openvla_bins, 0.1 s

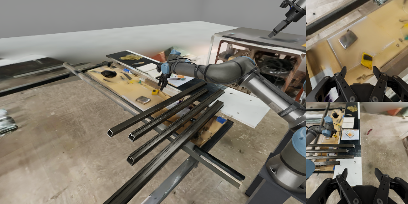R 730 -407 947, -34 52 78, 73 -39 57, 88. L 55 -116 1279, -39 81 43, -16 -52 84, 88. Camera 711, 0 -82 -57

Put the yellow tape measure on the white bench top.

128 128 128 128 128 128 255 122 127 135 130 136 131 255
